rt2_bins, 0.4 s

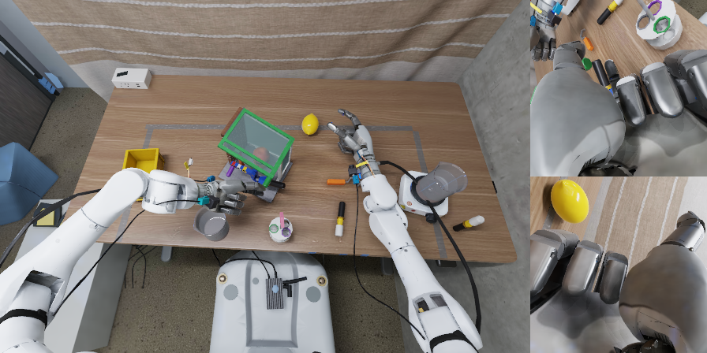R 673 -196 154, 49 87 4, -79 43 43, 96, tips -68 -109 236, -69 -225 235, -26 -143 137, -5 -145 133, 14 -152 126. L 424 30 164, -12 -98 -14, 7 13 -99, 33, tips -61 148 217, -60 191 218, -29 154 120, -8 155 117, 11 162 110. Camera 146 2 863, 42 2 -91, 2 -100 -2

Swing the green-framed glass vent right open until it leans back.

0 128 128 128 128 128 128 0 128 128 128 128 128 128 128 128 128 128 128 128 128 128 128 137 124 128 128 128 128 160 128 128 128 128 128 128 128 128 128 128 128 128 128 128 128
